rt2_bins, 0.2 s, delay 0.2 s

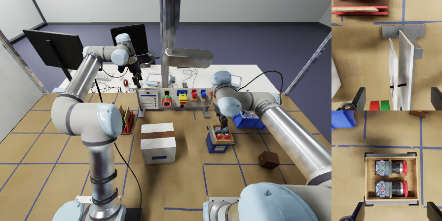R 442 -322 283, 1 -26 -97, -100 -3 0, 87. L 740 170 325, 1 -17 -99, 100 0 1, 87. Camera -70 -12 926, 68 1 -73, 0 -100 0

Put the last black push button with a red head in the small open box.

1 128 128 128 128 128 128 0 128 128 128 128 128 128 1
